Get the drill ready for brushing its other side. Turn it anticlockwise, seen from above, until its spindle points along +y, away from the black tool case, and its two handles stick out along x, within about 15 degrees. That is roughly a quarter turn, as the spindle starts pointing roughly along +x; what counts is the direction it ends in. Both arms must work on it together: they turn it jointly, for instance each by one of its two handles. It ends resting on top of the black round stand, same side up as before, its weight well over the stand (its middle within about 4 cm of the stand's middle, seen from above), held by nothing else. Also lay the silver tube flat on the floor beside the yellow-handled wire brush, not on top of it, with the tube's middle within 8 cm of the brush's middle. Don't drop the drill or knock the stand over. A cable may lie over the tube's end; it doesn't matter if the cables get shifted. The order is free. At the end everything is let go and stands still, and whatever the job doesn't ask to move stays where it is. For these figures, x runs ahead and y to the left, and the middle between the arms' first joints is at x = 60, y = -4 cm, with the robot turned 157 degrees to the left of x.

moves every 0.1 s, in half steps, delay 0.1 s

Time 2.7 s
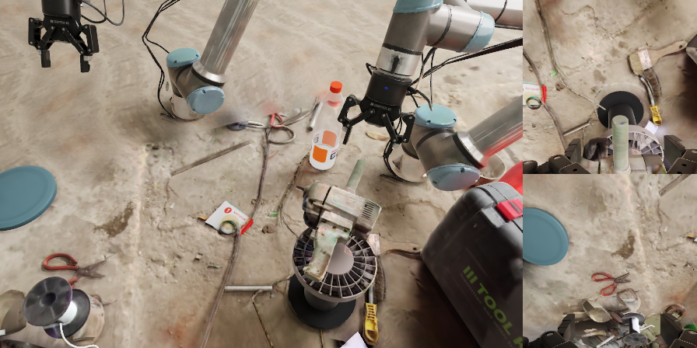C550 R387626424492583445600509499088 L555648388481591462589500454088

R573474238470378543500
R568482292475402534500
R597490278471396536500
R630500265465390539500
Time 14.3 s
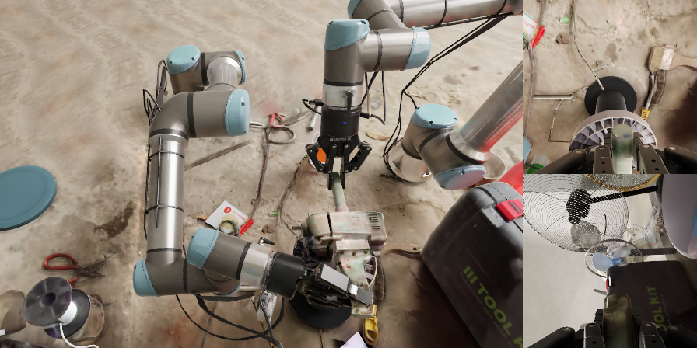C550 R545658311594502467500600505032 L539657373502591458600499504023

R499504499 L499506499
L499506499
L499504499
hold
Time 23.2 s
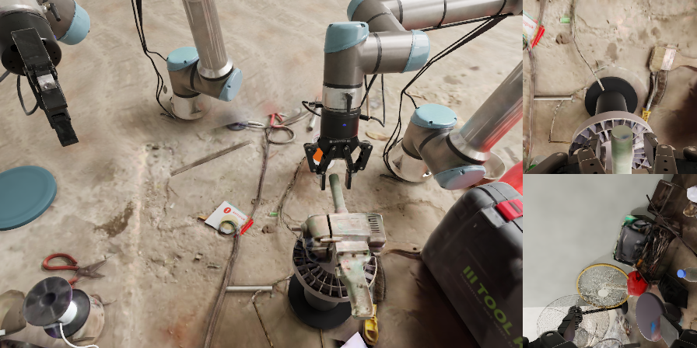C550 R435583339548537420472593525088 L539657374502591458600500504051

L479400511500476500500
L469406507499462499492
L462416504497454497492
L459428498497450497488
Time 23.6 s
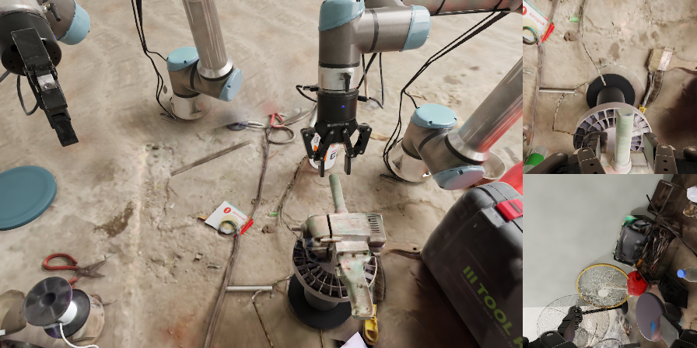C550 R435583339548537420472593525088 L535644375508590458598499518048

L456440495497452497488
L464458495499464499493
L474472496499476499500
L486484498500486500500
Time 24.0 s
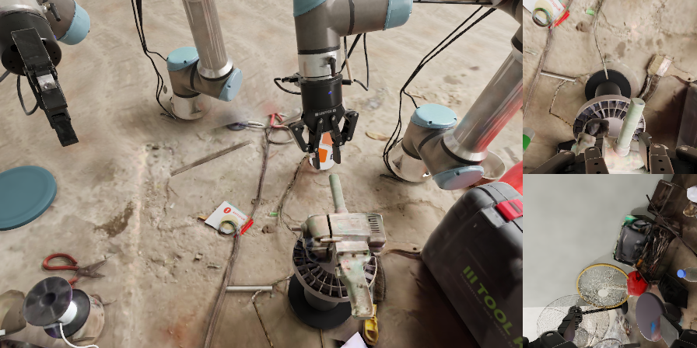C550 R435583339548537420472593526088 L531639374515590459595499532039

L494492497500492500500
L499496499
hold
hold
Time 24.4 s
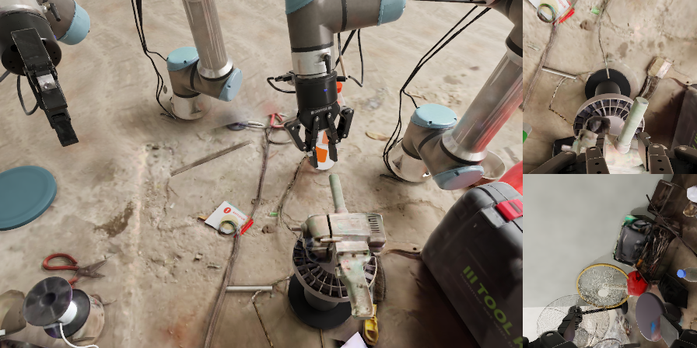C550 R435583339548537420472593526088 L530638374516590460594499535039

hold
L494502497500498500500
L475514491500490500500
L450534484501476501500
L418560475504460501500
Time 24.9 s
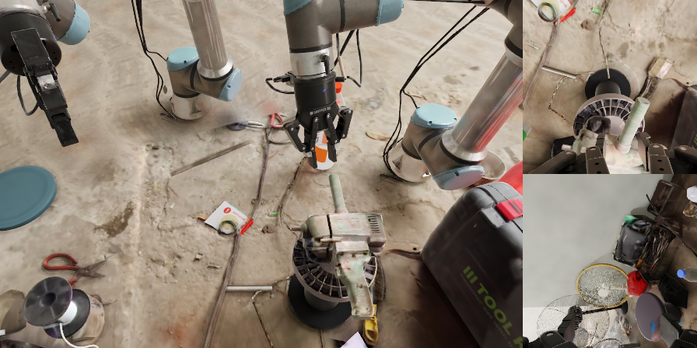C550 R435583339548537420472593526088 L529639374518590460593499538039

L390592464504444501500
L366626452504430501500
L351662439504416501500
L343696427501408499500
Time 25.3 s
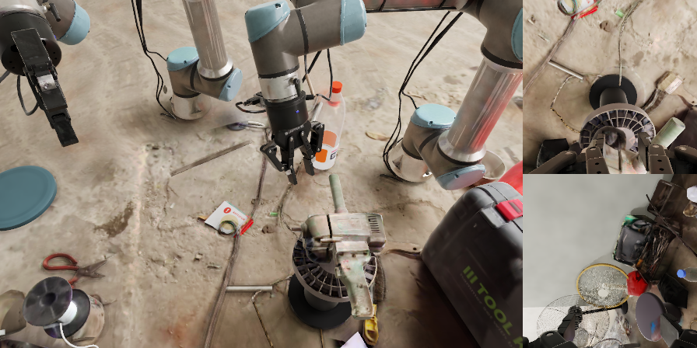C550 R435583339548537420472593526088 L515650369526591467581498559039

L379662440501426499500
L383686436500422497500
L393710431497420495500
L397740426495412493500
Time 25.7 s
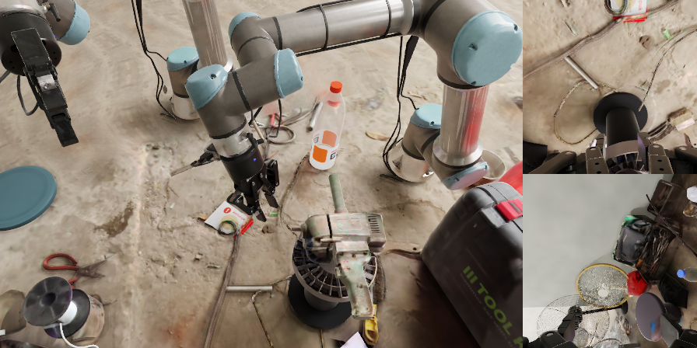C550 R435583339548537420472593526088 L499672361536591479556497583039

L424696440495430493500
L434708441495430490500
L449708443495434490500
L459708447494436489500
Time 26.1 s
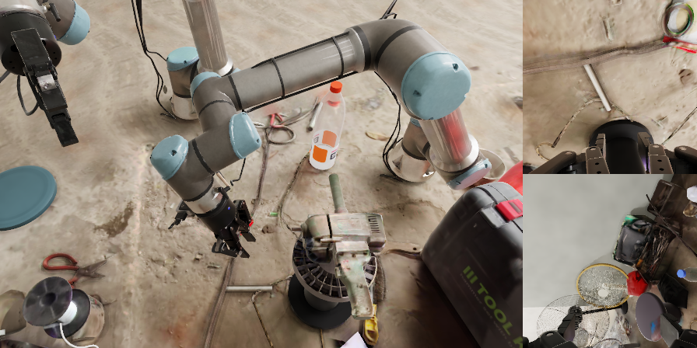C550 R435583339548537420472593526088 L490698354544589490527498596039

L469692454494442489500
L478650464494456492500
L487602478497470495500
L494560486497482497500
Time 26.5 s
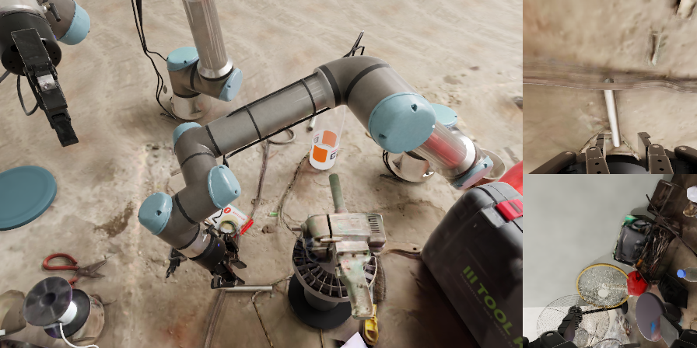C550 R435583339548537420472593526088 L486719348550587498504500600039

L495532493499492499500
L498516496
L499508499
L499504499
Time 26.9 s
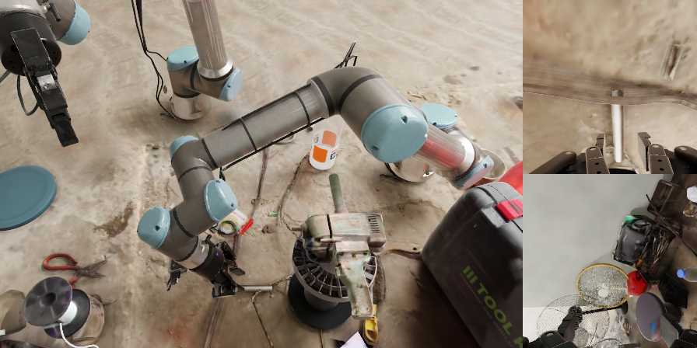C550 R435583339548537420472593526088 L486723348550587500501500600039

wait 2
L504508498
L507514498
L511520499
L514522499500498500500
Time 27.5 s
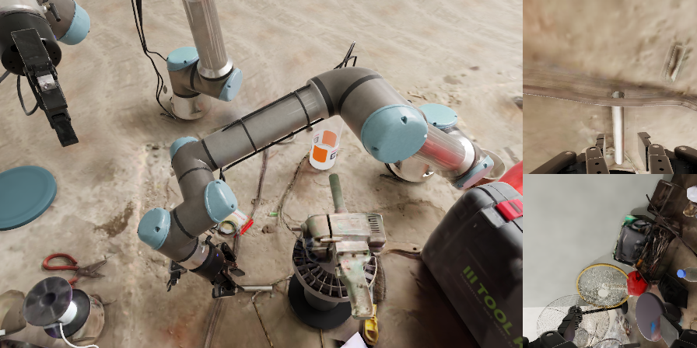C550 R435583339548537420472593526088 L486724348550587500501500600039

L514520499
L513516498
L511512499
L508510500500500500496
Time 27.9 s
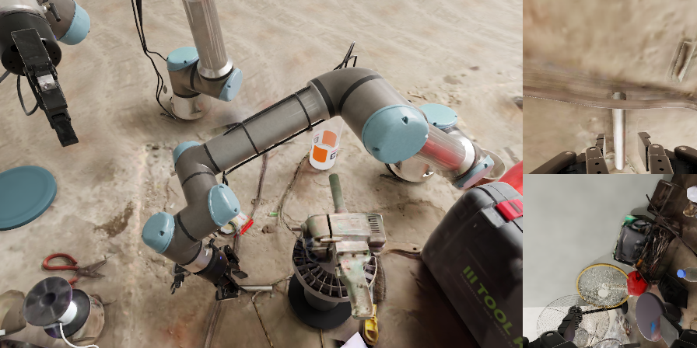C550 R435583339548537420472593526088 L488727347550586500500500600039

L508510500
L507508501
L507508501
L506508500
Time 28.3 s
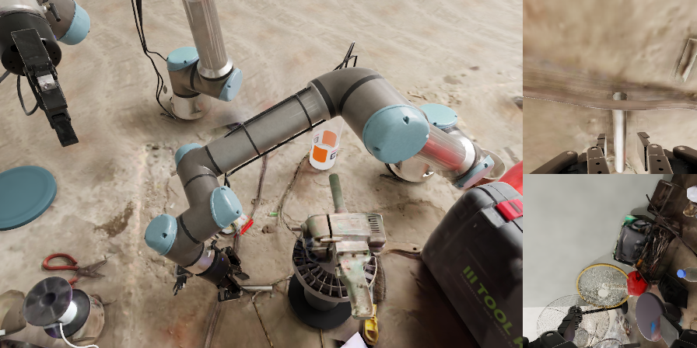C550 R435583339548537420472593526088 L489728347551586500500500600035

L506506500
L506506500
L506504500
L506504500
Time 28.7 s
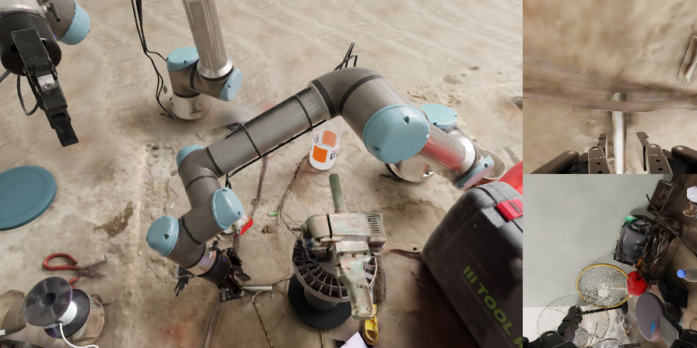C550 R435583339548537420472593526088 L489729348551586500500500600035

L504504498
L504504498
L504504498
L504504498
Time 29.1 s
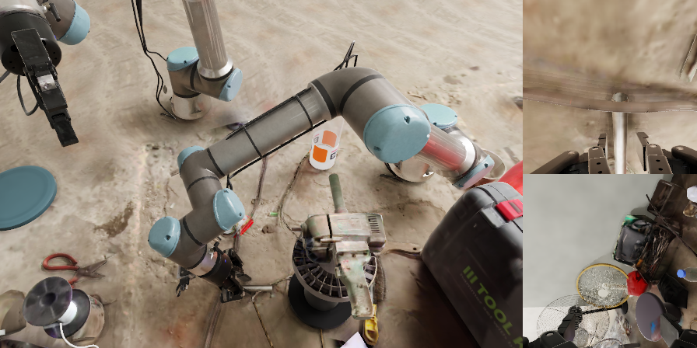C550 R435583339548537420472593526088 L490730347551586500500500600035

L506504500
L504504501
L504504501
hold
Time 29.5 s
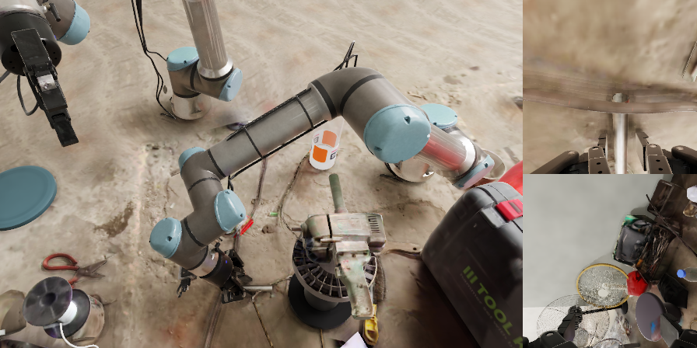C550 R435583339548537420472593526088 L491731347551586500500500600035

L503500500501500501465
L501498499501500501465
L501498499501500501465
hold
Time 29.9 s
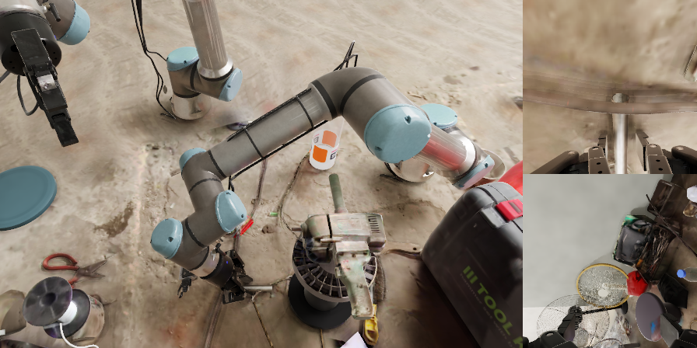C550 R435583339548537420472593526088 L491731348550586500500500600025

L500498500499500501475
L500498500499500501485
L500498500499500501485
L500498500500500500485
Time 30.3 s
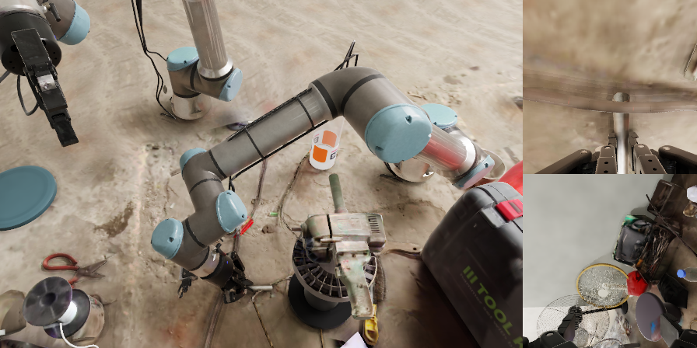C550 R435583339548537420472593526088 L491731347550587500500500600015

hold
hold
hold
hold
hold
